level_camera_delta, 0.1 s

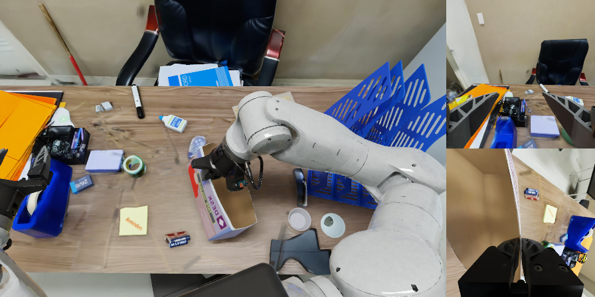R -43 639 224, -46 88 -12, -86 -48 -20, 3. L -440 529 240, -9 26 96, 100 5 8, 79. Camera 770, 0 90 43, 100 0 0

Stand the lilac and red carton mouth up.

R477502496505501484497
